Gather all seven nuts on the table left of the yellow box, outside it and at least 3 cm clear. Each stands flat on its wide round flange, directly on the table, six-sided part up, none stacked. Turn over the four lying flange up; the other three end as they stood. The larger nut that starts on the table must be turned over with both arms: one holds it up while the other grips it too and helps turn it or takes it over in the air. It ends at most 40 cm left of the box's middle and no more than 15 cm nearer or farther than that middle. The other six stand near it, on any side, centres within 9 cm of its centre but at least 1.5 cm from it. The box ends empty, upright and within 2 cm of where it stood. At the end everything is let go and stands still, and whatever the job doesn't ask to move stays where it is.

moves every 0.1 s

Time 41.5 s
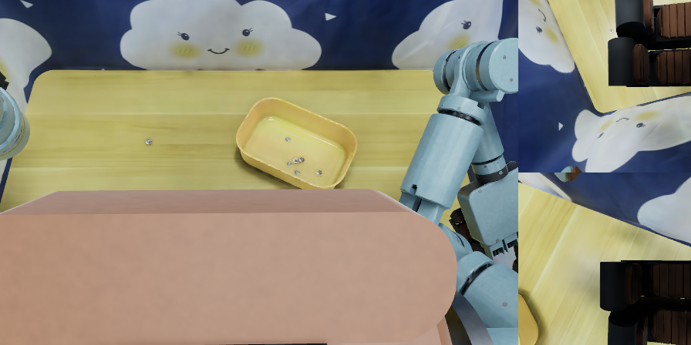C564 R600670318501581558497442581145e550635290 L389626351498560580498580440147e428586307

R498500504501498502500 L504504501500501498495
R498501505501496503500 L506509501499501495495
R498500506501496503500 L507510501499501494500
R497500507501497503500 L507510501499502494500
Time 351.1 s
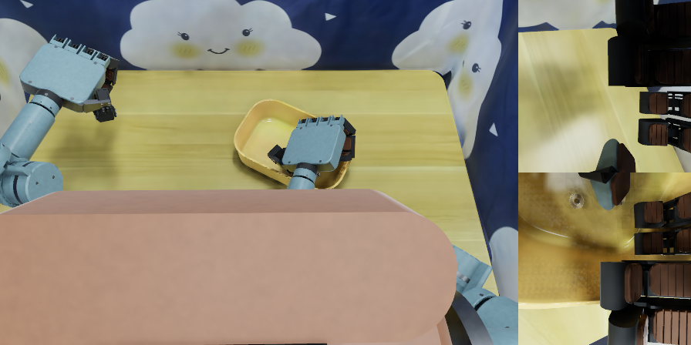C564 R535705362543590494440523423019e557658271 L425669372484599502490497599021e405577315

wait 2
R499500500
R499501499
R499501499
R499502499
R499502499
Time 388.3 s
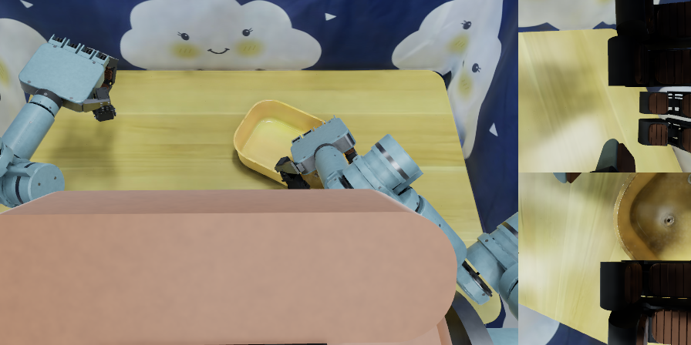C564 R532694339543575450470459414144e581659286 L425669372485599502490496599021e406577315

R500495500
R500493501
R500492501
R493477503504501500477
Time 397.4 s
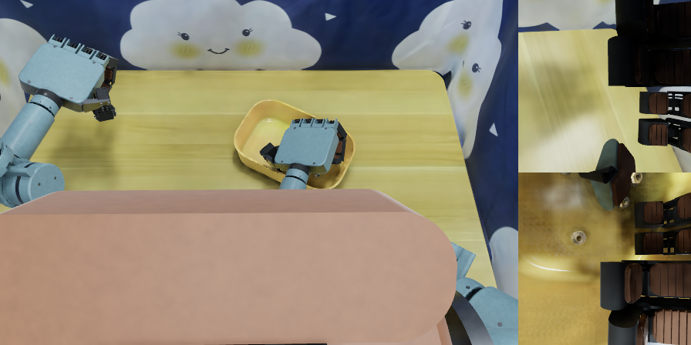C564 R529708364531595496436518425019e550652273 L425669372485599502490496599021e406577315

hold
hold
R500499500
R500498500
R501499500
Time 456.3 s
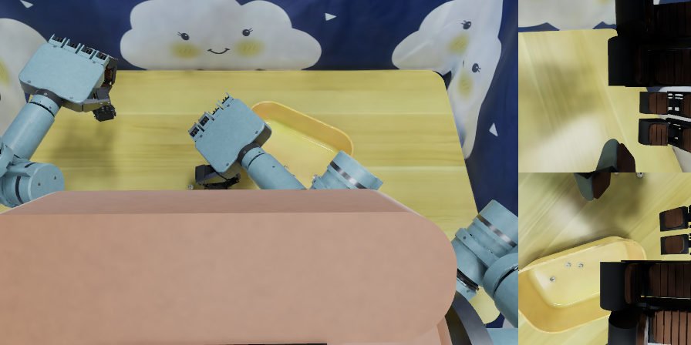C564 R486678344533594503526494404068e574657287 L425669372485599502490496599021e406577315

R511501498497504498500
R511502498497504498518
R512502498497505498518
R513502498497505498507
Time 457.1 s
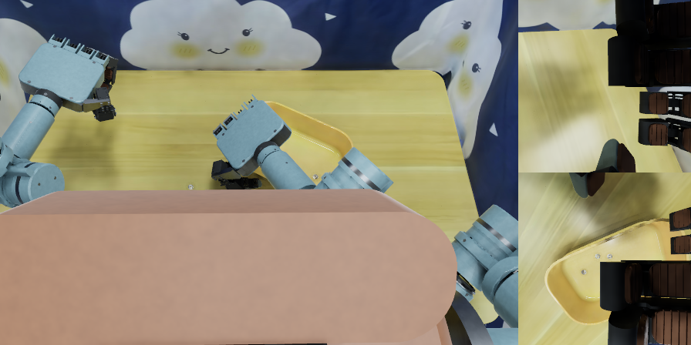C564 R497680342539591487511482402089e573657286 L425669372485599502490496599021e406577315

R512502498497505498518
R513502498497505498508
R512501498497505498500
R513502498497505498500
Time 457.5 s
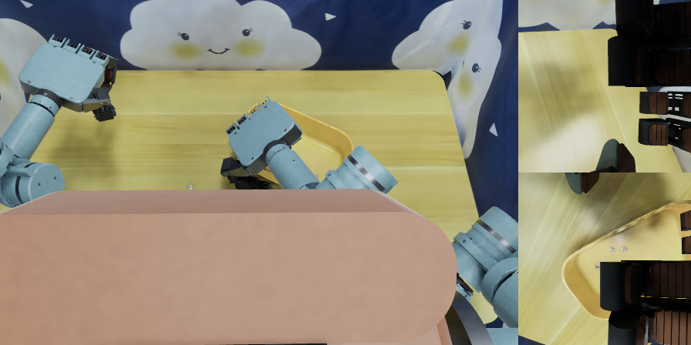C564 R503680341541589480503477403101e573657286 L425669372485599502490496599021e406577315

R511502498497504498500
R511501498497504498518
R512501498497504498518
R512502498497505498507
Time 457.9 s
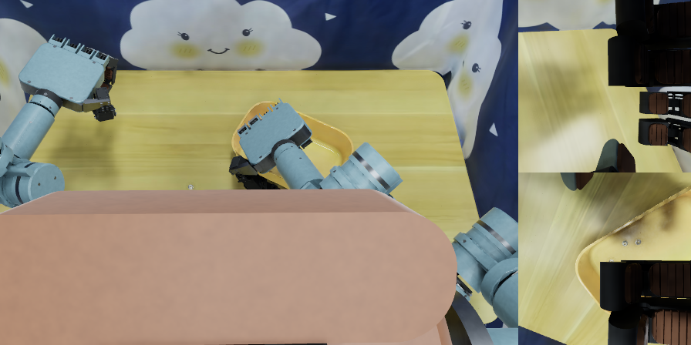C564 R508681341543586473495472404117e572657286 L425669372485599502490496599021e406577315

R513502498496505498500
R512502498496505498500
R510501498497504498500
R511501498497504498526
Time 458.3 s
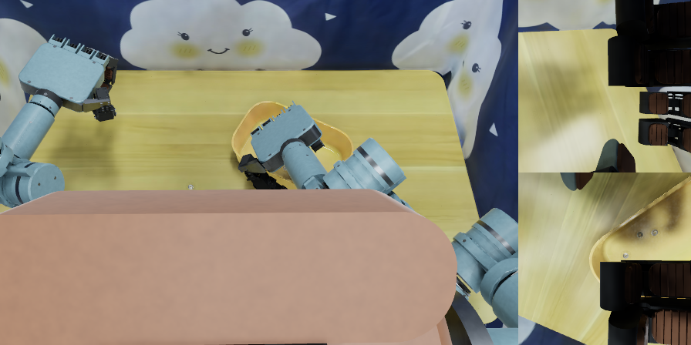C564 R514683339543583465487467406125e572657286 L425669372485599502490496599021e406577315

R513502498497505498526
R513502498497505498511
R512502498497504498500
R511502498497504498500
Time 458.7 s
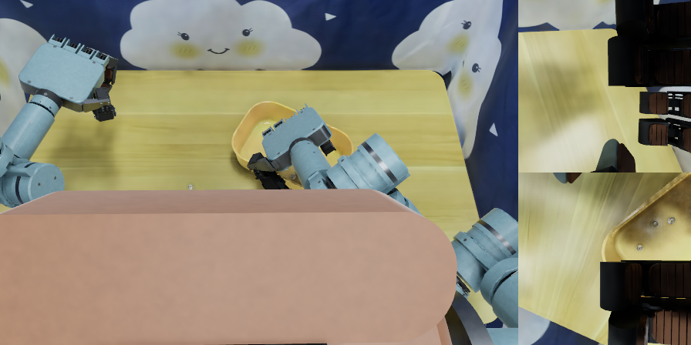C564 R518683338543580459481463409142e572657286 L425669372485599502490496599021e406577315

R511502499497504498500
R506501500
R503504499499501500500
R504507499499502499500
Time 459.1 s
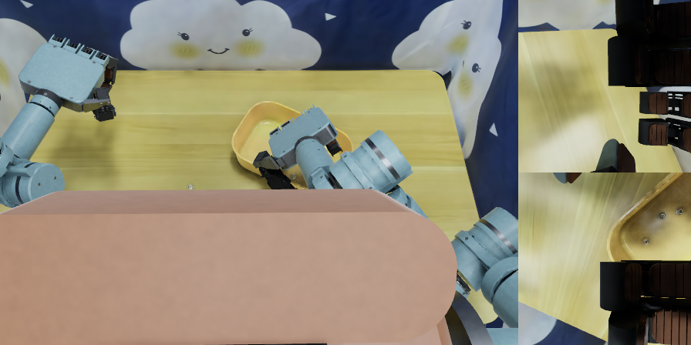C564 R521684338543578455477462411142e572657286 L425669372485599502490496599021e406577315

R504507499
R503506499
R503506500499501500500
R502506500
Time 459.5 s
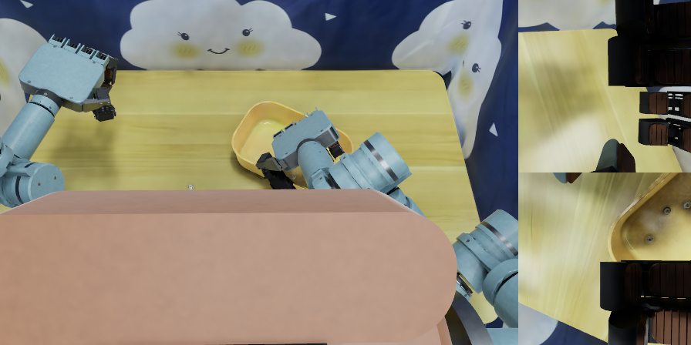C564 R523687338543578454475461411142e573657286 L425669372485599502490496599021e406577315

R502505499499501499500
R502504499
R501504500
R502504500500501500500
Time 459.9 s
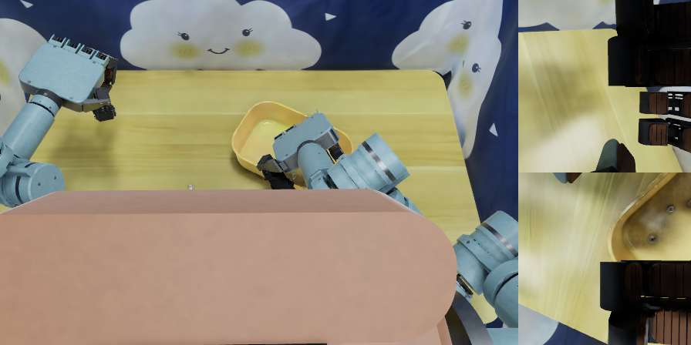C564 R524689338543577453474460412142e573658285 L425669372485599502490496599021e406577315

R502503499
R501503499
R501503500
R501502500499501500500
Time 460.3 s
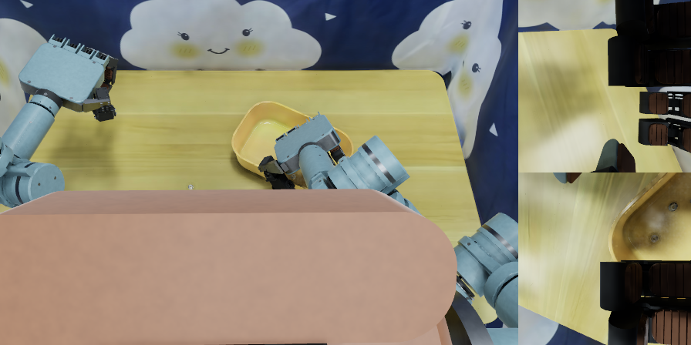C564 R524690338543577452473460412142e574658285 L425669372485599502490496599021e406577315

R501502500
R501502500
R501502499
R501502500
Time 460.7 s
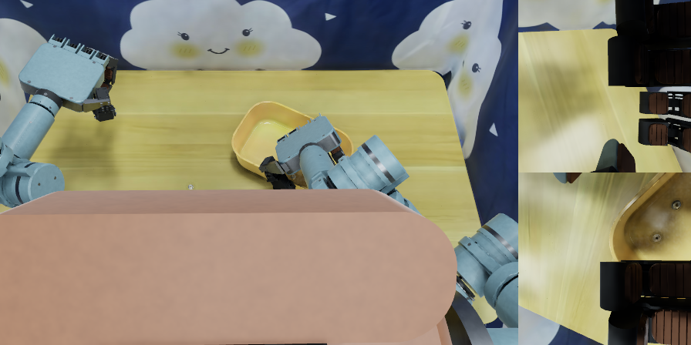C564 R525691338543576451472460413142e574658285 L425669372485599502490496599021e406577315

R501502500
R501502500500501499500
R501502500
R501502499
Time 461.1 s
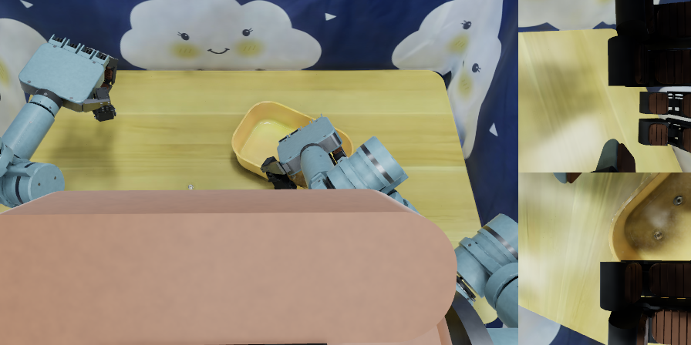C564 R526692338543576451471460413142e574659284 L425669372485599502490496599021e406577315

R501502499
hold
hold
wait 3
R500502500
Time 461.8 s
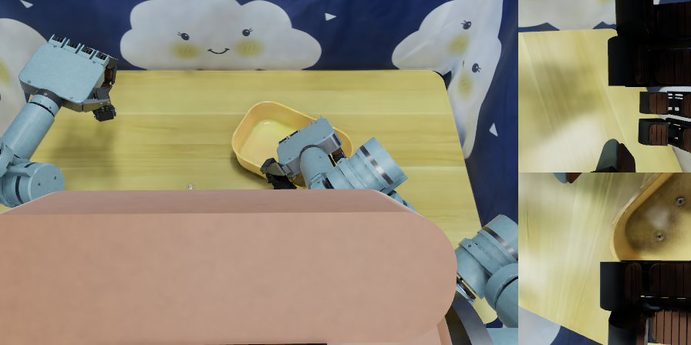C564 R525692338543576451471460413142e574659284 L425669372485599502490496599021e406577315

R500503500
R500502500
R500502500
R500502500
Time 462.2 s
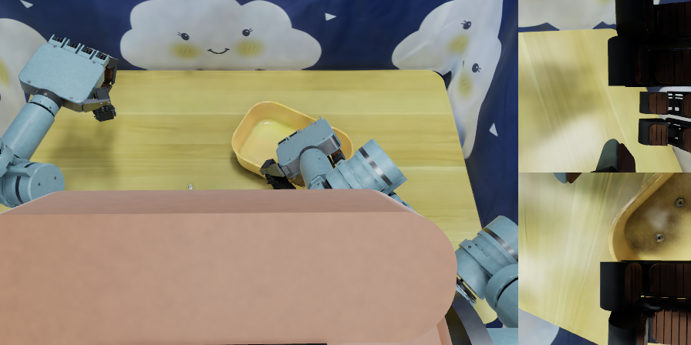C564 R525693338543576451471460413142e575659284 L425669372485599502490496599021e406577315

hold
R500502500
R500503500
R500502500
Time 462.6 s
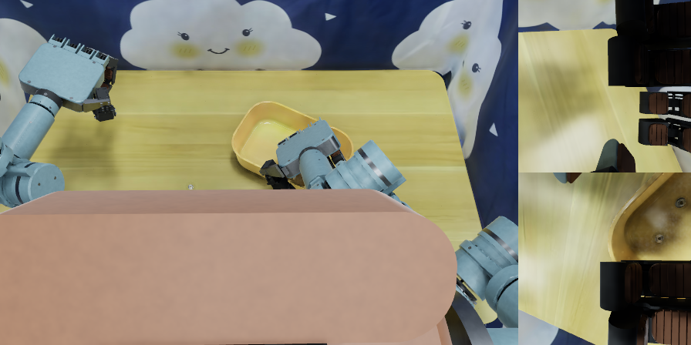C564 R525694338543576451471460413142e575659283 L425669372485599502490496599021e406577315

R500502500
R500502500
hold
R500501500
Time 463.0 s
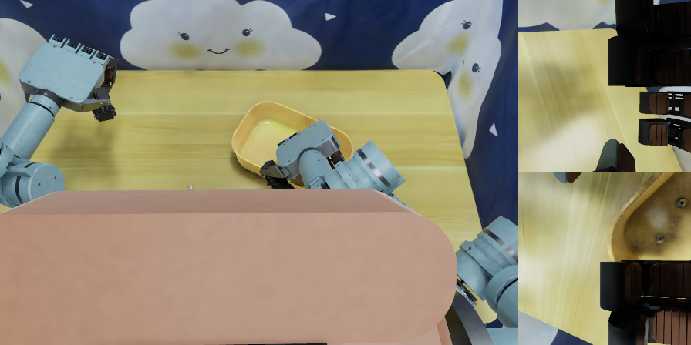C564 R525694338543576451471460413142e575659283 L425669372485599502490496599021e406577315

R500502500
R501502500
R500502500
hold
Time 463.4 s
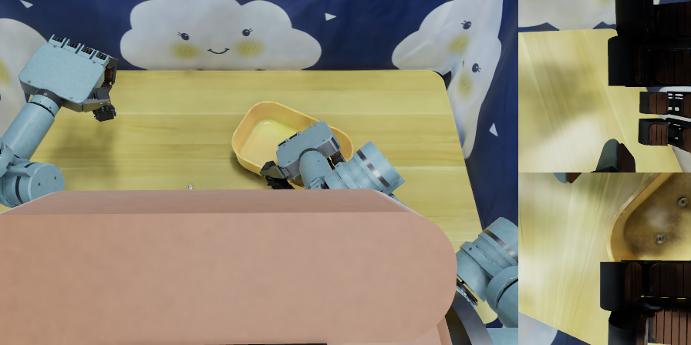C564 R525695338543576451471460413142e575660283 L425669372485599502490496599021e406577315

R500501500
R500502500
R500502500
R500500500
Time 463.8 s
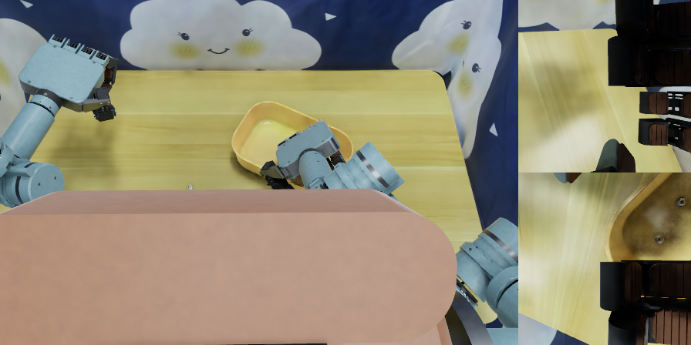C564 R525696338543576451471460413142e575660283 L425669372485599502490496599021e406577315

hold
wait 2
R501501502
R502501503
R503500502
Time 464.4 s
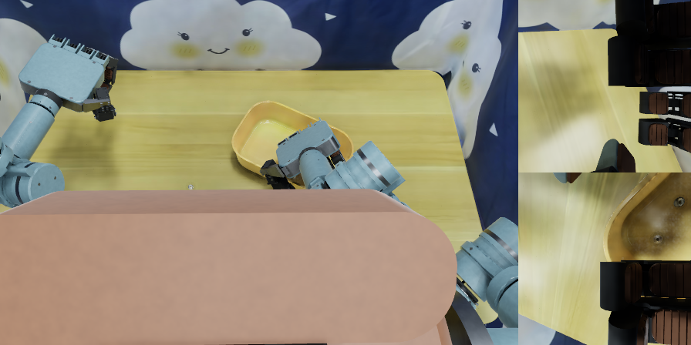C564 R525696339542576451472460413141e575660283 L425669372485599502490496599021e406577315

R503500502
R502500502
R502500502
R502500502
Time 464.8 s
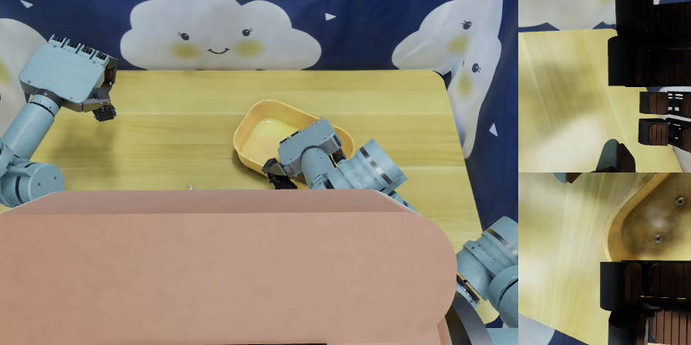C564 R526696340542576451472460413142e576660284 L425669372485599502490496599021e406577315

R502500502
R502500502
R502500501
R502501501
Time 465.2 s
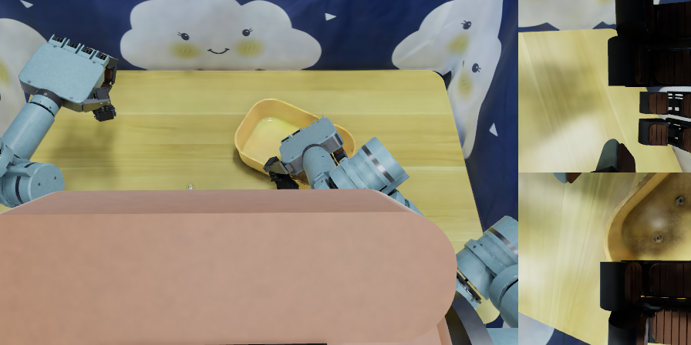C564 R527696341542576451472460413142e577659284 L425669372485599502490496599021e406577315

R502501501
R502500501
R502500502
R502500502
